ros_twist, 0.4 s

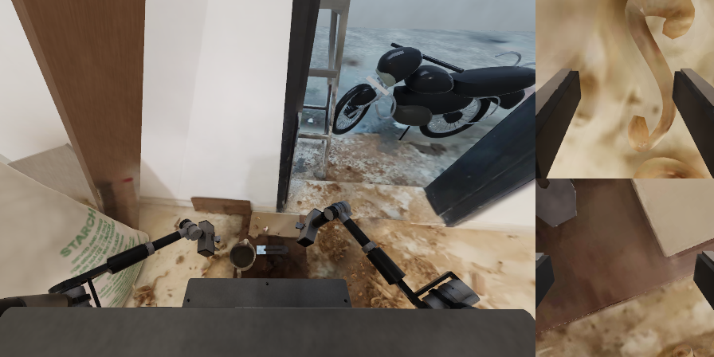R 506 -163 140, 12 23 -97, 91 -42 1, 60. L 491 272 18, 4 -25 -97, -98 -20 1, 39. Base. Camera 145 1 1020, 63 0 -77, 0 -100 0

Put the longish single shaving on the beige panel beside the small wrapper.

right_twist: {linear: {x: 0.000, y: 0.000, z: 0.000}, angular: {x: 0.00, y: 0.00, z: 0.00}}
right_gripper: {position: 0.060}
left_twist: {linear: {x: 0.029, y: 0.006, z: -0.003}, angular: {x: 0.00, y: 0.00, z: 0.00}}
left_gripper: {position: 0.038}
cmd_vel: {linear: {x: 0.000, y: 0.000}, angular: {z: 0.000}}
